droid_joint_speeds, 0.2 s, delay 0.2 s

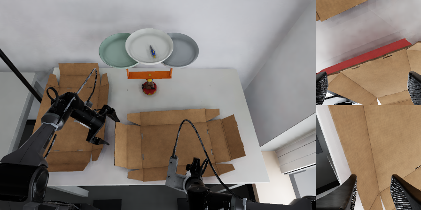R joints 77 72 -34 -31 62 14, 134 -149 90, 45 -13 -88, 87 -15 47, 42. L joints -6 92 -64 -33 69 -61, 282 159 119, -8 -48 -87, 94 -33 10, 94. Camera -3 1 850, 48 -3 -87, 1 -100 3

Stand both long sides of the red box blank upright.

[0.17, 0.07, -0.03, -0.07, 0.04, 0.00, 0.56, 0.00, 0.00, 0.00, 0.00, 0.00, 0.00, 0.00]
